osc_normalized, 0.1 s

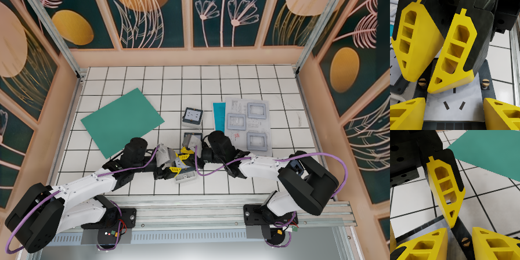R 210 22 111, 22 89 -40, 97 -26 -4, 21. L 179 47 104, 20 -87 -46, -97 -23 1, 50. Camera -142 -20 933, 49 -1 -87, -2 -100 0

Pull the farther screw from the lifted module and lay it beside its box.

[-0.001, -0.002, 0.003, 0.000, 0.000, 0.000, 0.56, 0.000, 0.000, 0.000, 0.000, 0.000, 0.000, 0.04]
